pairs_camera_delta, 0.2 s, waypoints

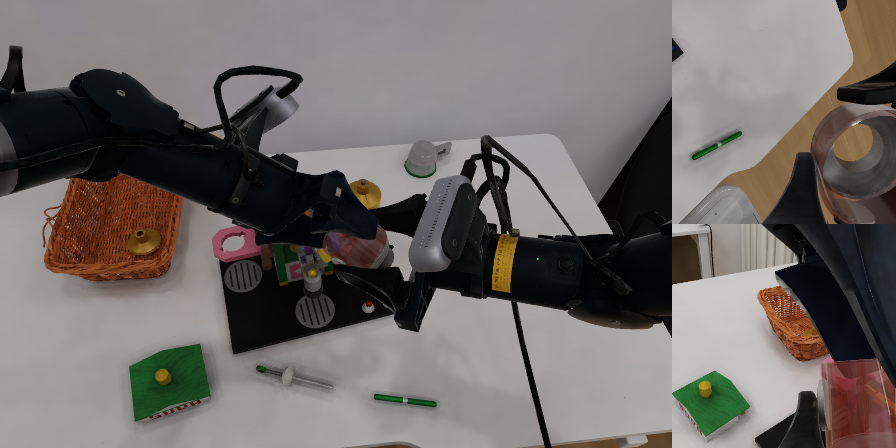R 24 22 484, -88 -11 47, 35 -81 47, 58. L 4 6 472, 75 34 56, 64 -15 -76, 66. Camera 695, 0 -60 -80

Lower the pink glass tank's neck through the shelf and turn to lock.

R: rotation rx=-0.1 ry=+0.1 rz=+0.0 grip=-42 | L: position x=+5 y=+3 z=+3 rotation rx=+0.0 ry=+0.5 rz=+0.0 grip=-1
